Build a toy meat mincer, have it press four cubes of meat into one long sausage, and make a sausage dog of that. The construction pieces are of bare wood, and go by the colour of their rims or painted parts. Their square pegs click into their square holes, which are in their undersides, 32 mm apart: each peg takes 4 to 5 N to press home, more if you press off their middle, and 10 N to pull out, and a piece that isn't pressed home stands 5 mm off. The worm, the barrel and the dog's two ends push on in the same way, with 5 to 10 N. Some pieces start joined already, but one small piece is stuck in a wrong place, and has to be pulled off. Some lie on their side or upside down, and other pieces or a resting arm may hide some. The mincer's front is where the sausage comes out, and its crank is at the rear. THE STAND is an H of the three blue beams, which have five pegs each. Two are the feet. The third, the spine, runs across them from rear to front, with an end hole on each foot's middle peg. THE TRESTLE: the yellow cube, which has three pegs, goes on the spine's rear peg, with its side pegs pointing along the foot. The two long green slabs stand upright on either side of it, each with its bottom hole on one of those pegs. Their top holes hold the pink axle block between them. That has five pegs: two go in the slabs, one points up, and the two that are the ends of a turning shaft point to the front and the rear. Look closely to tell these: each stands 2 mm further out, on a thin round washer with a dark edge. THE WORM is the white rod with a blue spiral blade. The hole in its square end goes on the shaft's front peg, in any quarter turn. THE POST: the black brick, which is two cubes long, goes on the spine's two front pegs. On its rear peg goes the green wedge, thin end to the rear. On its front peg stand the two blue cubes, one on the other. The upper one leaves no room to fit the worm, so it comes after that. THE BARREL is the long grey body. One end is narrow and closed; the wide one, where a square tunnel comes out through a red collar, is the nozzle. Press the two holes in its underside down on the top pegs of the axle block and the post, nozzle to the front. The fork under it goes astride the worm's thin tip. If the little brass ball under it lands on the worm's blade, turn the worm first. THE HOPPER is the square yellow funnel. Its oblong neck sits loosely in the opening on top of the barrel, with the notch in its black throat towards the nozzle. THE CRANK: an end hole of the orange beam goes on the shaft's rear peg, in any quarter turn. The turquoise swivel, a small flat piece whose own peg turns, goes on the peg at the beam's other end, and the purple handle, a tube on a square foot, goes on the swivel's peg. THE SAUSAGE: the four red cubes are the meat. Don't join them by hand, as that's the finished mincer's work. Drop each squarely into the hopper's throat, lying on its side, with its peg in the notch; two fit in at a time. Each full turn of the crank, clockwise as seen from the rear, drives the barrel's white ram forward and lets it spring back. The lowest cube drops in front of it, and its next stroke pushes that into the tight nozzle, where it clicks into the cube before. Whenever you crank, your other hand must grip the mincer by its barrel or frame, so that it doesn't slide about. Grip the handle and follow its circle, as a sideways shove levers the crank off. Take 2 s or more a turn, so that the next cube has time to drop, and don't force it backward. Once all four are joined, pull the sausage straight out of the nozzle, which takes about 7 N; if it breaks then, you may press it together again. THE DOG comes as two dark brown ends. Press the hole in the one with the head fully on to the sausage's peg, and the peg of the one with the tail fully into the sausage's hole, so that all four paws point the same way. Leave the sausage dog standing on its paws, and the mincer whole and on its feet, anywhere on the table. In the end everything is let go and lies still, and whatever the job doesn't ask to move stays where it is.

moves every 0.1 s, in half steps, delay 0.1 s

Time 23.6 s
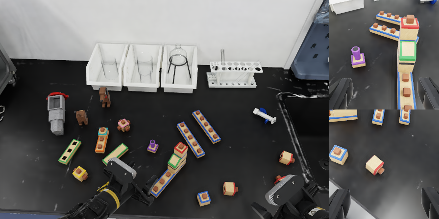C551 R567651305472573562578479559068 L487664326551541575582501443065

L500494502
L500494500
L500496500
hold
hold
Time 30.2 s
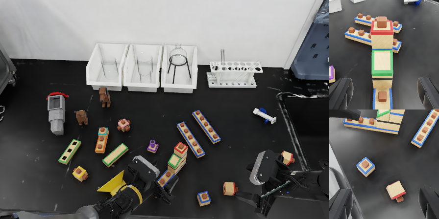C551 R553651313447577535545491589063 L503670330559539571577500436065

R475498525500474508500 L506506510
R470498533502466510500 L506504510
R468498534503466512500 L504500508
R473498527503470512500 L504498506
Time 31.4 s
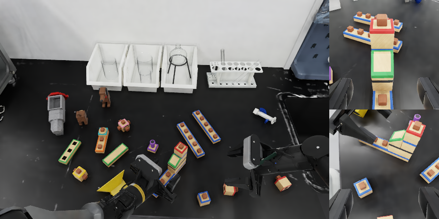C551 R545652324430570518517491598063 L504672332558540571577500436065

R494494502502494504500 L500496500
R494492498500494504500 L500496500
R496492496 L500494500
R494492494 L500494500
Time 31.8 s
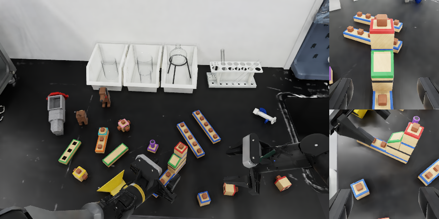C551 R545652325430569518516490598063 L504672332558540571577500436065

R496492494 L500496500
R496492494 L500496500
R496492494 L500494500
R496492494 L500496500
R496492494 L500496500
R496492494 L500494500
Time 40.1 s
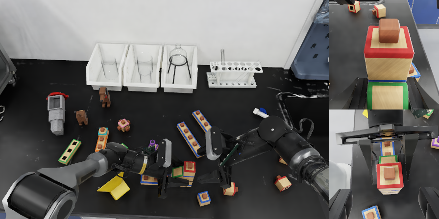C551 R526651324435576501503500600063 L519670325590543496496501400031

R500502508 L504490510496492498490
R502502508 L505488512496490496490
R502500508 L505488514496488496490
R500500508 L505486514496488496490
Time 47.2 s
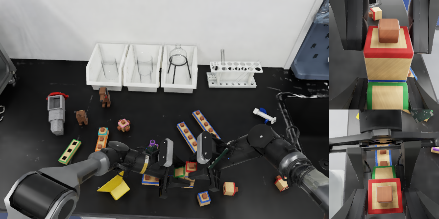C551 R520657325433574504506499600031 L520669324591541495494500400031

R494442510508504502490 L497502512498490502490
R494440510508504504490 L497506512498490502490
R495438512508506504490 L497510512498490504490
R493434512508506504490 L494514510498490504490
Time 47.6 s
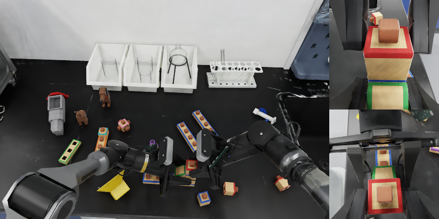C551 R520654326435576504506499600031 L520666325592539495495500400031

R493430512510506506490 L494518510498490506490
R491426514510506506490 L494522510496490506490
R491424514512506507490 L492526510496490508490
R491420514512506507490 L492530510496490508490
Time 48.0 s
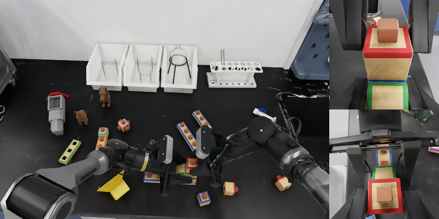C551 R521652326437578504506500600031 L521664325593537496495501400031

R489420515512506507490 L490536508496490510490
R489416515514508507490 L490540508497490512490
R487414517516508509490 L488544509495490512490
R487412519517510511490 L488550509495490514490
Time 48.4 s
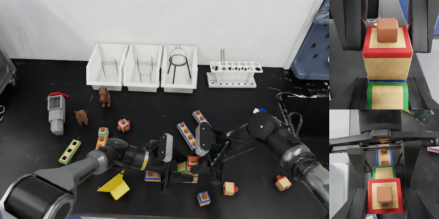C551 R521649326439579503505500600031 L521661325594535496495502400031

R487406519519510513490 L486552509495490514490
R487406519519512511490 L486556509495490516490
R485406519521512511490 L486560509495490516490
R485410521519512511490 L486562509493490518490
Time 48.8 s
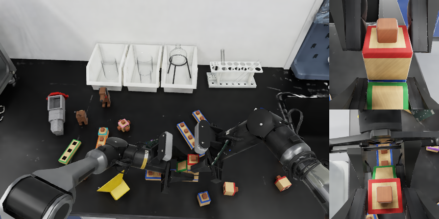C551 R521647326441581503505500600031 L522659325594533496495502400031

R485412521519514513490 L486566509493490518490
R485414521517514517490 L484566509493490518490
R485418521517512521490 L484570509493488520490
R487418521517512523490 L484570509493488520490
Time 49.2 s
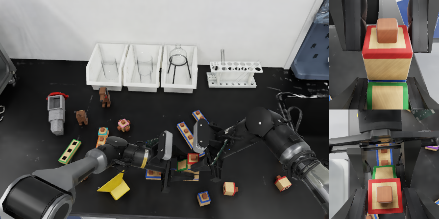C551 R521647326443582504506500600031 L522659325594532495494502400031

R487418521517510525490 L484570509493488520490
R487418519519508525490 L484570507495490520490
R487418519521508523490 L484570507495490520490
R487418519523508519490 L484570509495490520490
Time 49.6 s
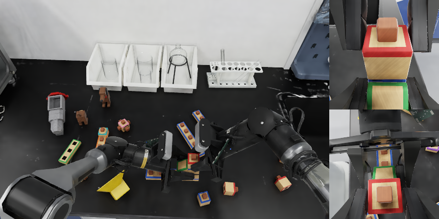C551 R521646326440580503505500600031 L522659325594532495495502400031

R487418517523508515490 L484570509495490520490
R485420519523508511490 L484570509495490520490
R485420519524508509490 L484570509495490520490
R485418519522510509490 L484570509495490520490
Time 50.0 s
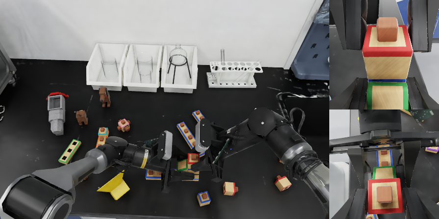C551 R521646326441581504506500600031 L522659325594532495495502400031

R485420519520510509490 L484570509495490520490
R485420519521510513490 L484570509495490520490
R487418519519510517490 L484570509495490520490
R489432519517508517490 L488560505495490516490
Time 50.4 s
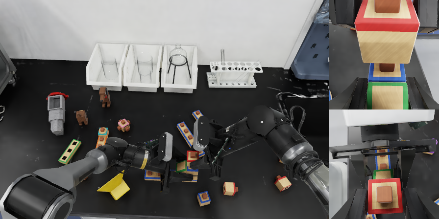C551 R519639327438578510508494599031 L519668325591541495495499400031

R497470512508506510490 L498510508498492502490
R501484514506506506490 L504482510502494494490
R503486512506504504490 L506476510502496492490
R503488512506504504490 L506476510502496494490
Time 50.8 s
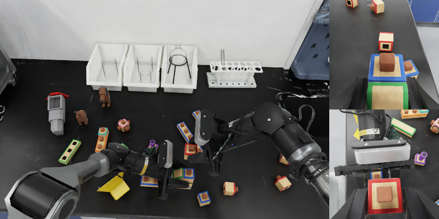C551 R518637328436576511509493599031 L519672325589545496497498400031

R502488510506504502490 L506476510500494492490
R502488510504504502490 L506476510502494492490
R502488510504504502490 L506476510502496492490
R502488510506504502490 L506476510502496494490
R502488510506504502490 L506476510500496494490
R502488510504504502490 L506476510502494492490
R502488510504504502490 L506474510502496492490
R502488510506504502490 L506476510502496494490
R500488510506504502490 L506476510500494492490
R500488510504504502490 L506474510502496492490
R511486514504508502490 L513472515504494492490
R519486517504512502490 L519470521504490492490
R543482530502522502490 L538466540508484490490
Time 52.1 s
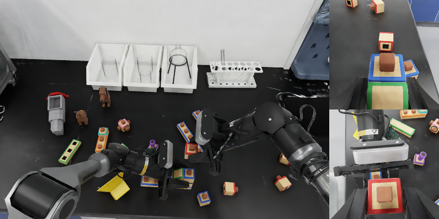C551 R519636328436576512511493599031 L519672325589545497497499400031

R564478541500532504490 L555460557510478490490
R556480535500528502490 L549460554510480490490
R560482535498530502490 L551458554507478488490
R568484537498534502490 L555458557505474488490
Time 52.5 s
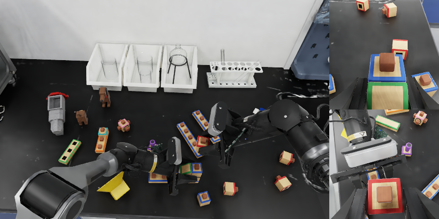C551 R528634333436575519524496597031 L526672330589544505505502400031

R572484539498534502490 L557456557507474488490
R578484540498536502490 L559452557505472486490
R582484540496538502490 L561448555505472486490
R576484536498536502490 L556448549505474486490
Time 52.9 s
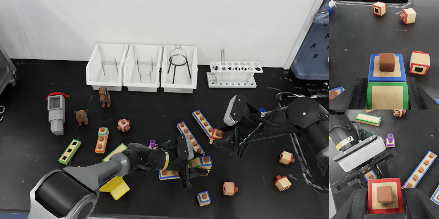C551 R540633338439575528541500591031 L535672337589543517517504402031

R578484536498536502490 L556448545503474486490
R582482538498538502490 L558448545503472486490
R574484537498536502490 L552448540503476486490
R578482536498538502490 L548450534503478488490
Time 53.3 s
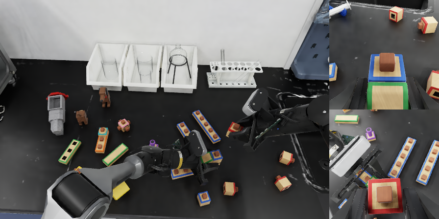C551 R552632343444575535558505582031 L544674342586543528530502405031

R584484536496540502490 L543452530503480488490
R576486534498534502490 L537450524503484488490
R578488532496536502490 L529454519505488488490
R584494534494538504490 L523458517507492488490
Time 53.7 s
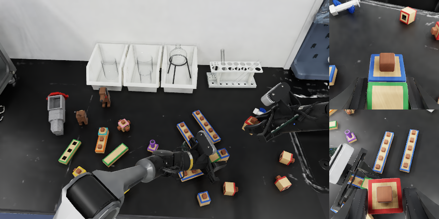C551 R563631346449575542571509569031 L549677344583544534538500408031

R569496529494534502490 L517454515509494488490
R575500528492536504490 L515448513509496488490
R581500528490540506490 L513446511509498488490
R565498523494532504490 L510444510507500488490
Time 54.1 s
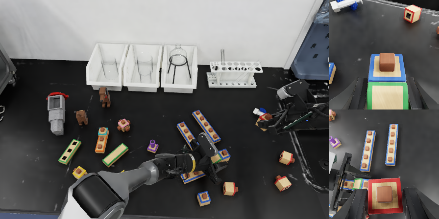C551 R574631350455576546583516554031 L549679345583543537541500409031

R565502521492534504490 L510444510508500490490
R571504521490538506490 L510444510508500490490
R579510520486544509490 L510444508510502490490
R581514516484546511490 L508444508510502490490
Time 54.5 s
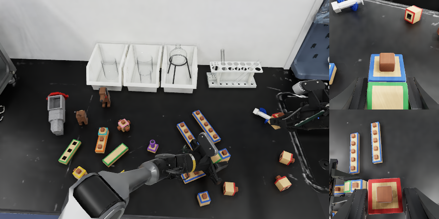C551 R584633351460578548590525535031 L550679345583543537541500409031

R575518512484546511490 L508444508510500490490
R571518511484546511490 L508444508508500490490
R566520507482546511490 L508444508508500490490
R562522505482546511490 L508444508508500490490
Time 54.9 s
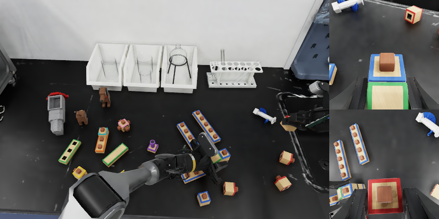C551 R594637352464580548593536509031 L550679345583543537541500409031

R560524501482544511490 L508444508508502490490
R558526499482544511490 L508444508508502490490
R556530495480544511490 L508444508508502490490
R552532494480544511490 L510444506508502490490
